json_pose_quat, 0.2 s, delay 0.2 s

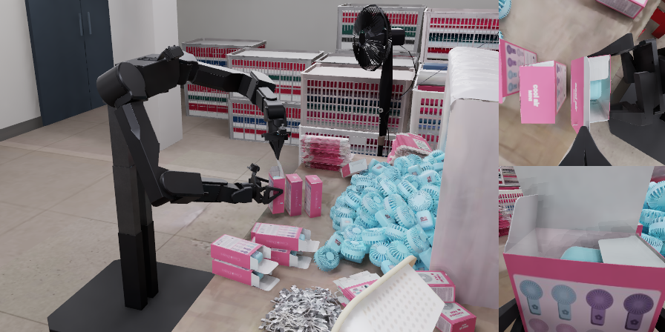R 453 90 110, 75 66 -2, 66 -75 -1, 78. L 448 123 222, 17 -30 -94, -85 -52 1, 0. Camera 978 -1671 866, -32 88 -34, 94 34 0
{"right": {"position": [0.453, 0.090, 0.110], "rotation": [0.249, -0.668, -0.249, -0.656], "gripper": 0.078}, "left": {"position": [0.448, 0.123, 0.222], "rotation": [0.089, 0.860, -0.480, 0.150], "gripper": 0.000}}

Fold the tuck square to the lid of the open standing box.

{"right": {"gripper": 0.076}, "left": {"position": [0.439, 0.119, 0.223], "rotation": [0.088, 0.860, -0.481, 0.147]}}
